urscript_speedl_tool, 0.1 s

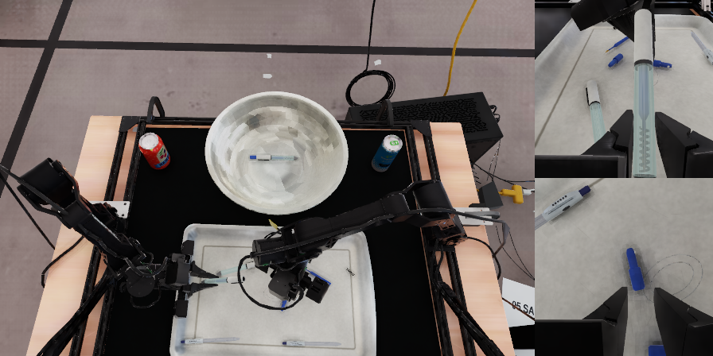R 48 974 140, -14 89 -44, -85 12 51, 17. L -134 948 163, 94 33 -2, -2 1 -100, 13. Camera 1024, 0 90 43, 100 0 0

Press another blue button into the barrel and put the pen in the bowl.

speedl(in_tool([-0.012, 0.000, 0.024, 0.07, 0.24, -0.54]), a=5) # right
rq_move(197) # right
speedl(in_tool([0.000, 0.000, 0.000, 0.00, 0.00, 0.00]), a=5) # left
rq_move(255) # left
